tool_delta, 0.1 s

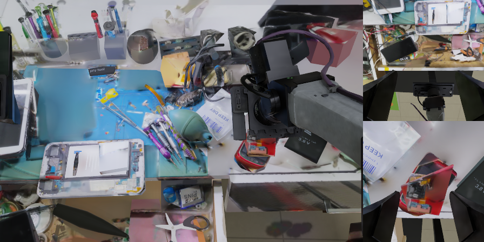R 141 669 401, -2 89 46, 100 0 4, 75. L -274 397 273, -1 88 47, 100 1 0, 87. Camera 721, -3 84 54, 100 3 0

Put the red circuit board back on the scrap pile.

R496501505499498500499 L500500500
